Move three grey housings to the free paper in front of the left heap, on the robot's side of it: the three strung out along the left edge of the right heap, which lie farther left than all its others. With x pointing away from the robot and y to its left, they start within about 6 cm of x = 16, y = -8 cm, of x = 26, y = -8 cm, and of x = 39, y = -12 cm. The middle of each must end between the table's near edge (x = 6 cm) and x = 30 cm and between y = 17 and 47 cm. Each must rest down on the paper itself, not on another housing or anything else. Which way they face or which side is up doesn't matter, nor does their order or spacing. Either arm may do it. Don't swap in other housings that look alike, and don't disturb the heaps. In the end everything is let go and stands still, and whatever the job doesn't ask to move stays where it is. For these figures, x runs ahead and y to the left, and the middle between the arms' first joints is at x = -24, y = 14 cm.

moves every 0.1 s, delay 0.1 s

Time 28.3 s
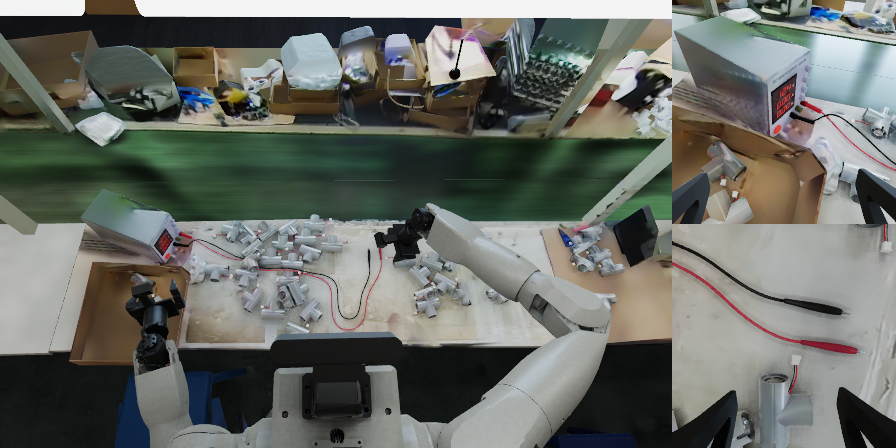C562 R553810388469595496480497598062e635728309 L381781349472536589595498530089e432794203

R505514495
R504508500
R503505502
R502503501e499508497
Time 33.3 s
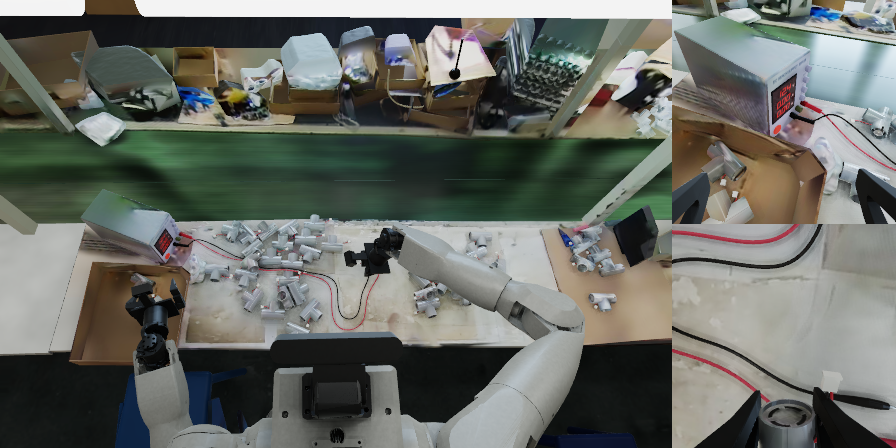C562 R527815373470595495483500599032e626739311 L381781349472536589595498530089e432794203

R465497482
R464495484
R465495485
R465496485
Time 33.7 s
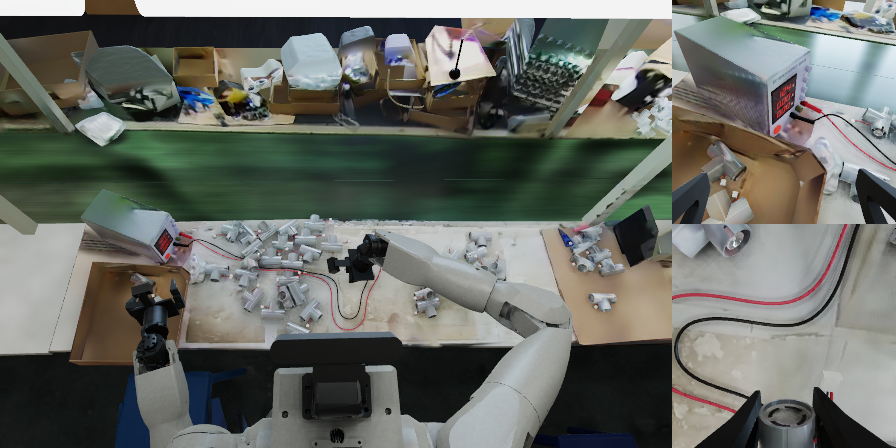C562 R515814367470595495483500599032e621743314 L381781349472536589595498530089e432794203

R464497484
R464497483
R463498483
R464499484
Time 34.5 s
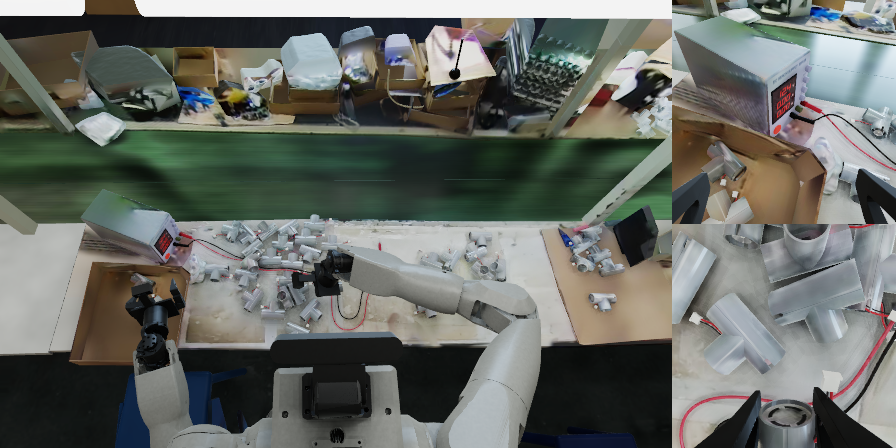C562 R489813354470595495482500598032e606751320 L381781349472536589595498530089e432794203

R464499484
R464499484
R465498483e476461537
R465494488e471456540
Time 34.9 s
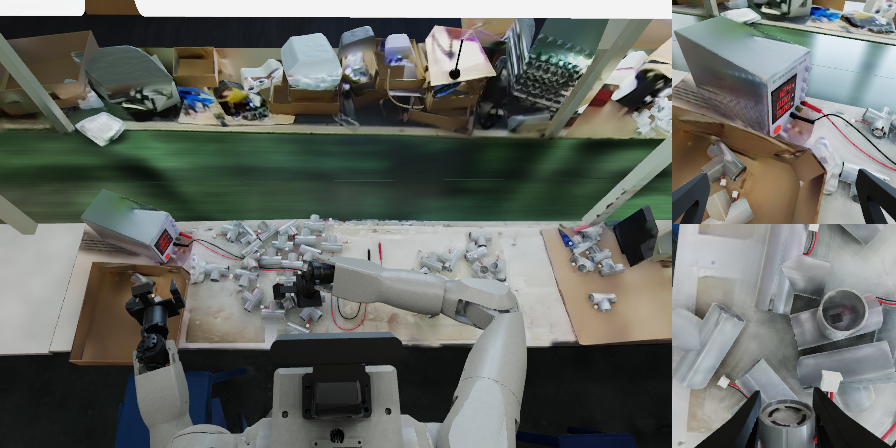C562 R477817343470595490480504598032e596749325 L381781349472536589595498530089e432794203

R459487496504500500490e465460538
R456489492504499500490e460468532
R457491487502498500490
R461494486
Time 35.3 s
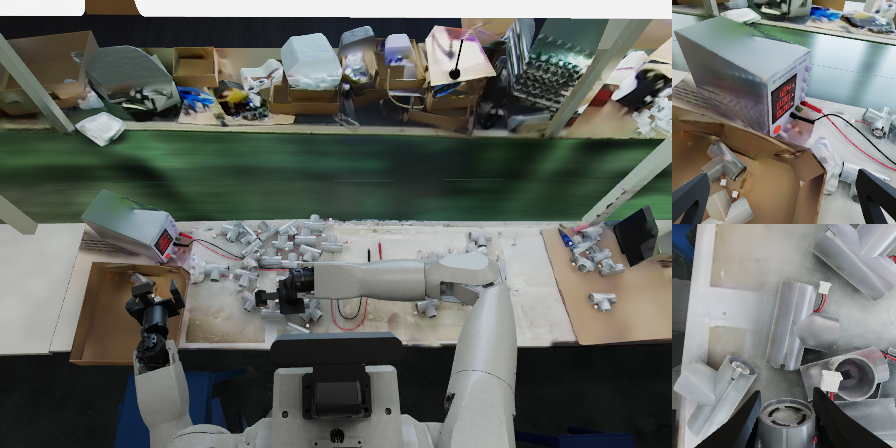C562 R463813341470595494481500598032e585738336 L381781349472536589595498530089e432794203

R465497486
R466498486
R466498486
R465497488
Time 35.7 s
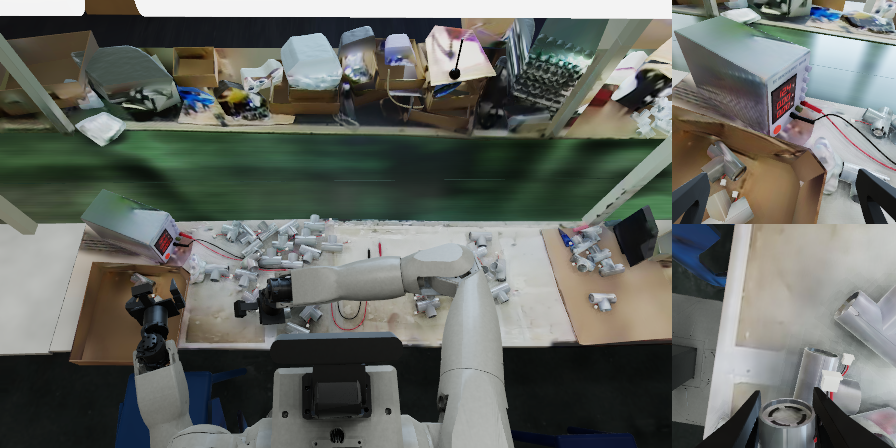C562 R451815334471595493481501598032e571735340 L381781349472536589595498530089e432794203

R463496486
R464499485
R466504485
R474516488
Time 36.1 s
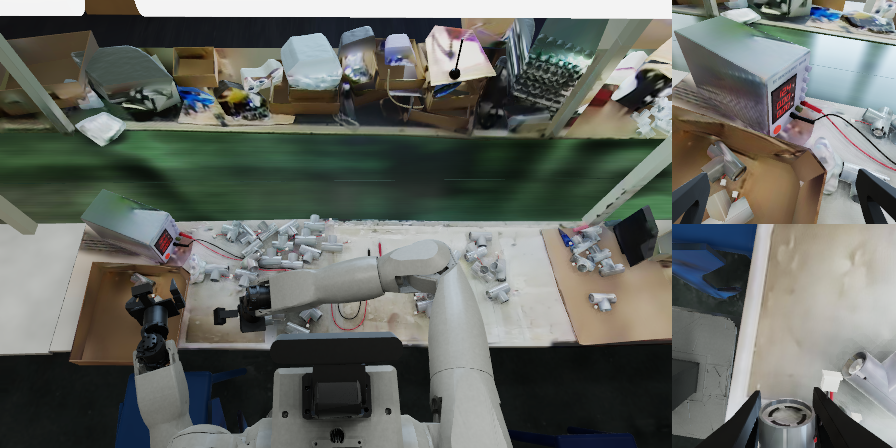C562 R437814329470595494481500598032e558735341 L381781349472536589595498530089e432794203

R481523491
R489520492
R496518496
R498516501e500516493
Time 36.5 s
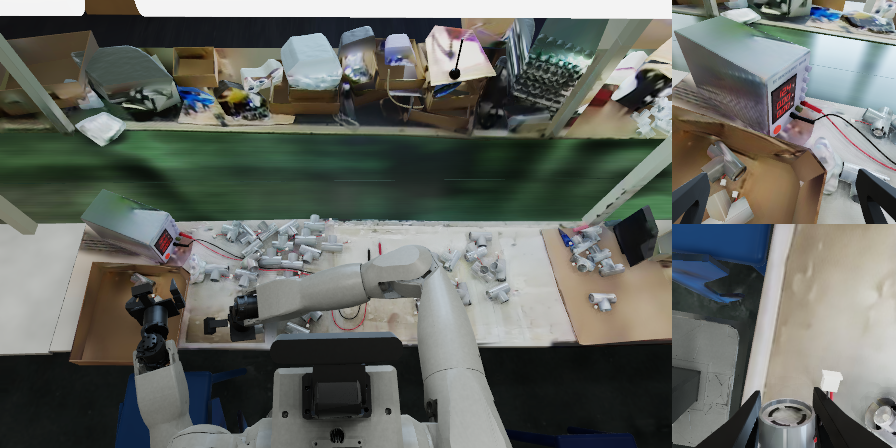C562 R433823324471595492480502598032e552739339 L381781349472536589595498530089e432794203

R498514503e501517492
R498512501
R501513497
R500509499
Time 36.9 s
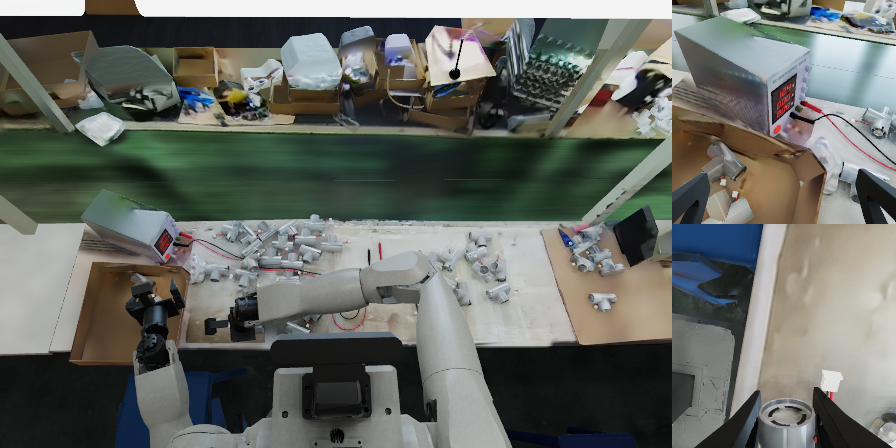C562 R433827326471595494481501598032e551743337 L381781349472536589595498530089e432794203

R499507501e502512494
R498506501e502514493
R499509498
R502509499
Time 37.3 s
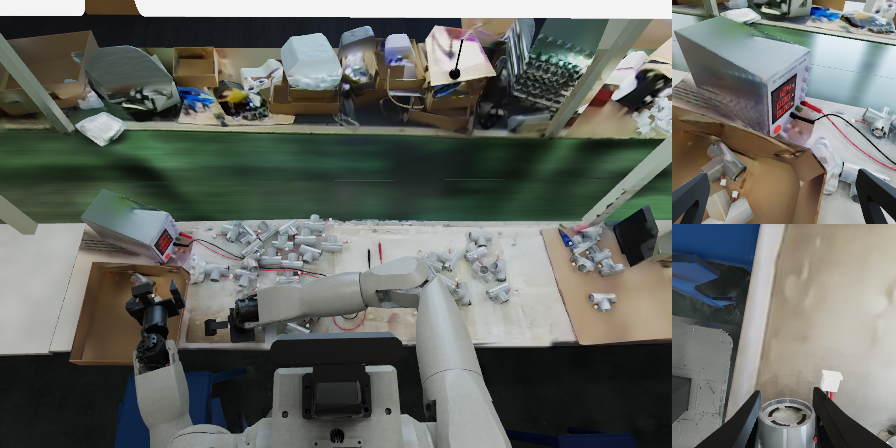C562 R431829326470595494480500598032e551746336 L381781349472536589595498530089e432794203

R501504502501499500514
R500500501501499500513e502504498
R499498501500500501511e502505497
R499499500
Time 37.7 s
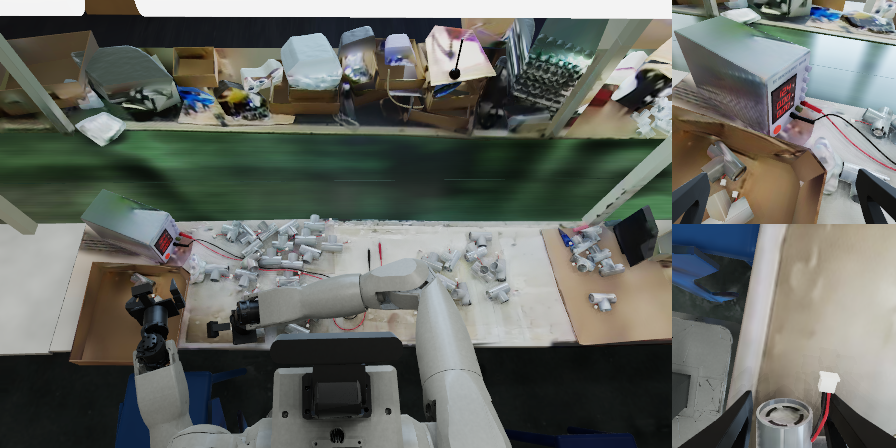C562 R431830326470595494480500598043e552748335 L381781349472536589595498530089e432794203

hold
hold
hold
hold
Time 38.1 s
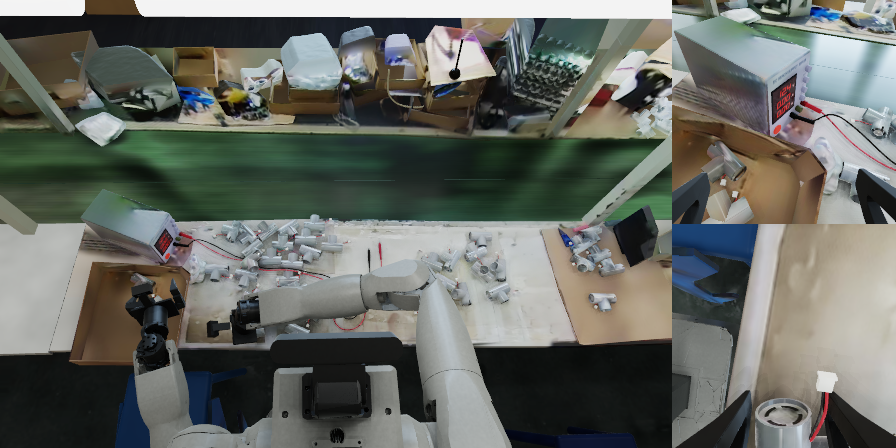C562 R432831326470595494480500598044e552748335 L381781349472536589595498530089e432794203

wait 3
R500492500
R500484500
R501473501501500500506
R503467500501500500506
R507462505502499500532
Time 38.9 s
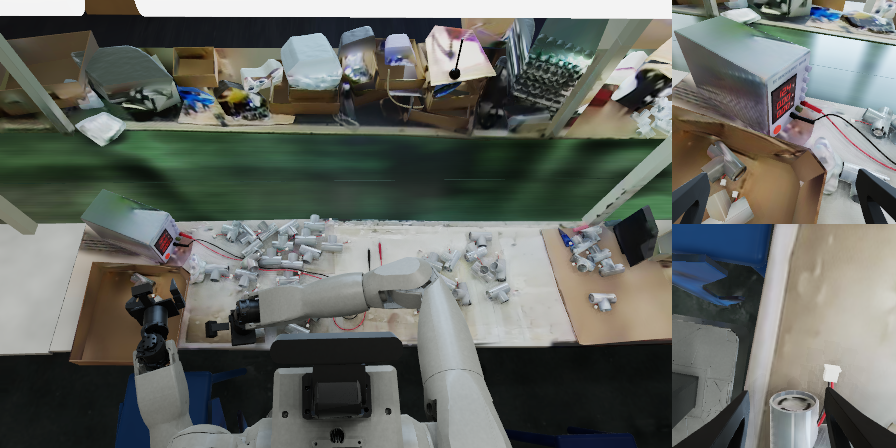C562 R433823324470595492480502598049e553743337 L381781349472536589595498530089e432794203

R510462507502499499530
R512471506501500499528
R511478504501500499513
R507489504501500500507
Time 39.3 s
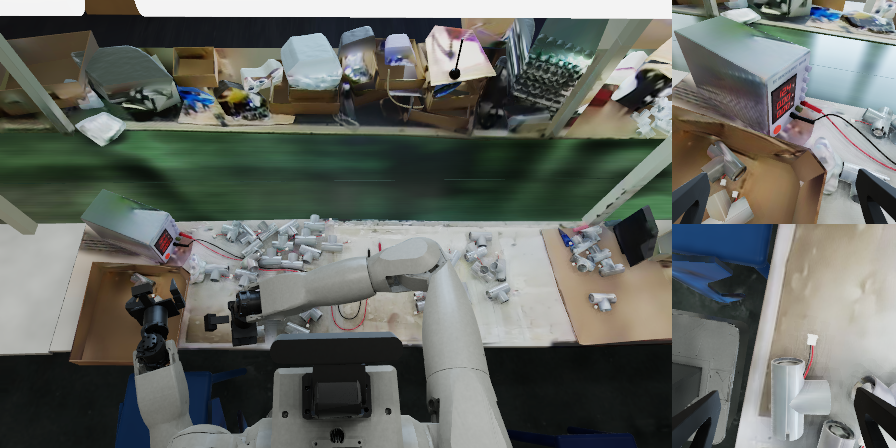C562 R435810327469595494480500598088e555731343 L381781349472536589595498530089e432794203

R504497500
hold
hold
hold
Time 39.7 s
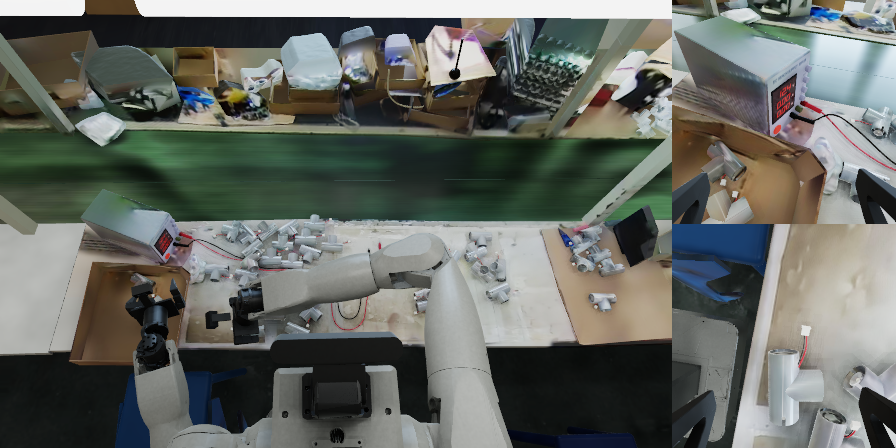C562 R436809327469595494480499598089e556729343 L381781349472536589595498530089e432794203

hold
hold
hold
hold
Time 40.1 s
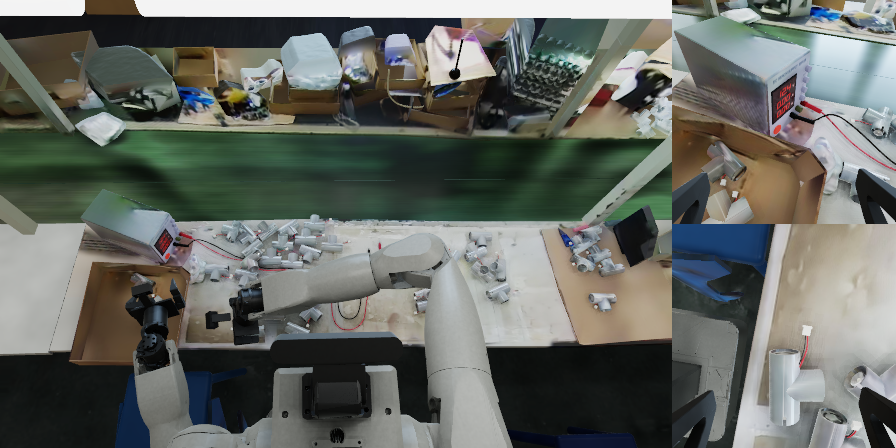C562 R436809327470595494480500598089e556729343 L381781349472536589595498530089e432794203

hold
hold
hold
hold
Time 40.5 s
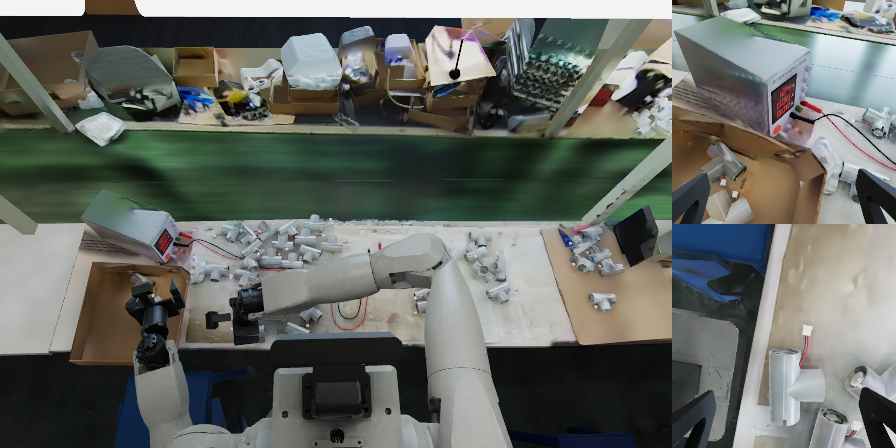C562 R436809327470595494480500598089e556729343 L381781349472536589595498530089e432794203

hold
hold
hold
hold
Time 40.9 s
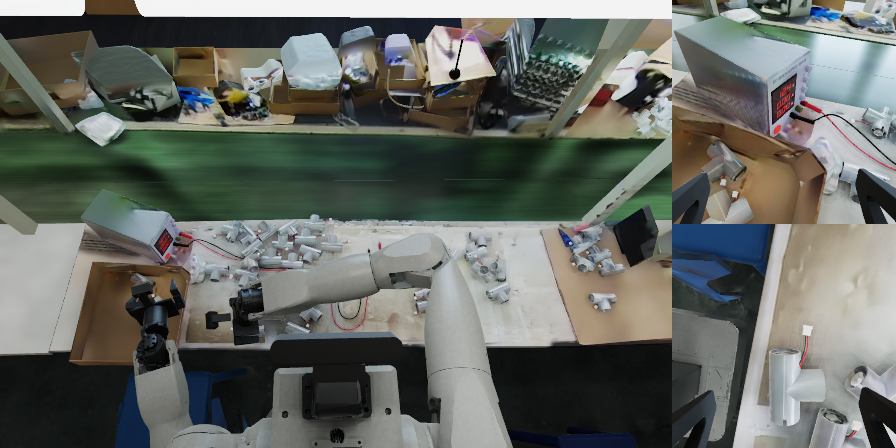C562 R436809327470595494480500598089e556729343 L381781349472536589595498530089e432794203

done
